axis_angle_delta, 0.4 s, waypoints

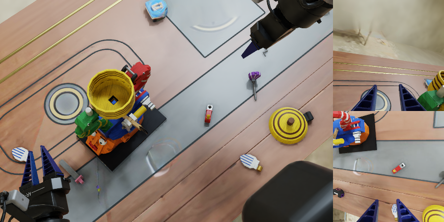R 397 -257 274, 25 43 -87, 6 -90 -43, 24. L 508 239 254, 92 -39 -4, -34 -85 41, 30. Camera 142 183 1201, 26 -21 -94, -63 -78 0

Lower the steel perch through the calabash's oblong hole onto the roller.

right rotation: 0.78 -0.30 0.54 0.1; gripper: 2.2
left position: -6.8 8.0 -6.2; rotation: 0.98 0.08 0.16 27.8; gripper: 2.9
